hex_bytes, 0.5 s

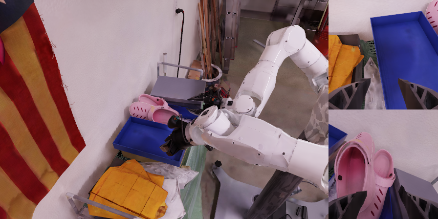R 125 692 738, -81 36 46, 26 -49 83, 47. L 8 651 489, -56 75 35, 53 0 85, 41. Camera 889, 0 70 72, 100 0 0

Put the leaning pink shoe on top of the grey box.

7C9705AF781182F824751800800800800800800865
